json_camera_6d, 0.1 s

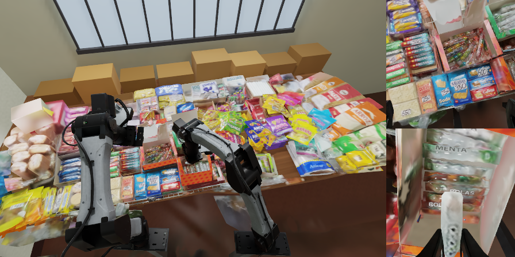R -5 153 888, 0 63 78, 37 72 -58, 18. L -240 35 687, 2 17 99, 100 3 -2, 98. Camera 971, 0 -63 -78
{"right": {"position": [-0.005, 0.153, 0.888], "rotation": [0.930, -0.284, 0.231, 0.367, 0.724, -0.585], "gripper": 0.018}, "left": {"position": [-0.240, 0.035, 0.687], "rotation": [0.029, -0.986, 0.166, 0.999, 0.026, -0.022], "gripper": 0.098}}

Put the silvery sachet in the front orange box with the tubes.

{"right": {"position": [-0.002, 0.159, 0.899], "rotation": [0.930, -0.284, 0.231, 0.367, 0.724, -0.585], "gripper": 0.012}, "left": {"position": [-0.240, 0.035, 0.687], "rotation": [0.029, -0.986, 0.165, 0.999, 0.026, -0.022], "gripper": 0.098}}
